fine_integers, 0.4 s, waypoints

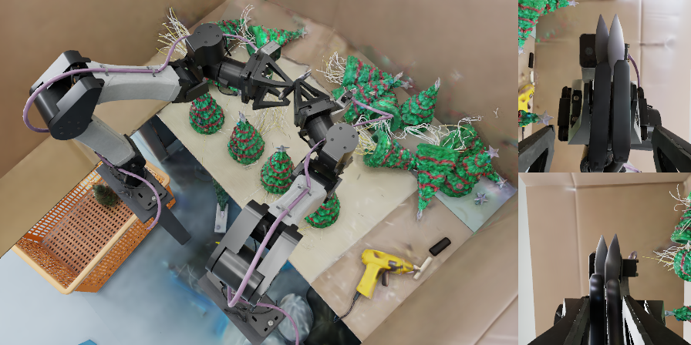R 370 -9 298, 38 93 4, -1 5 -100, 22. L 342 6 294, 38 -92 -1, 2 0 100, 65. Camera -13 -274 989, 25 26 -93, 71 -70 0
36957,-902,29780,-15011,3156,-2842,2172,34173,628,29448,15538,3247,2923,6480

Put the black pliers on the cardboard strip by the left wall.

36957,-902,29780,-15008,3301,-2815,0,34173,628,29448,15577,3271,2910,5980
